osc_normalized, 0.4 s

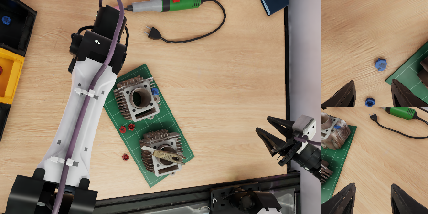R 255 -253 220, 60 48 -64, 63 -78 1, 41. L 403 159 63, 1 -4 -100, -38 -93 3, 39. Camera 306 207 714, 0 -33 -94, -2 -94 33

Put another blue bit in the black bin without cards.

[0.000, 0.000, 0.000, 0.000, 0.000, 0.000, 0.09, -0.026, -0.042, -0.047, 0.000, 0.020, -0.006, 0.17]
